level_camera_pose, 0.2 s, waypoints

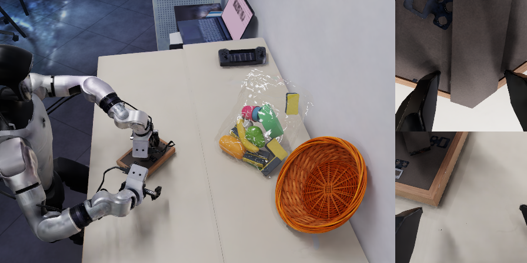R -165 925 627, 27 58 77, 94 2 -34, 83. L -181 939 807, 4 97 25, -99 1 11, 57. Camera 979, 0 73 68, 100 1 0
R459731407527558577594502466083 L455735452504597525401501511057

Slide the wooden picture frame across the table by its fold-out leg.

L454733452506598521401503512058
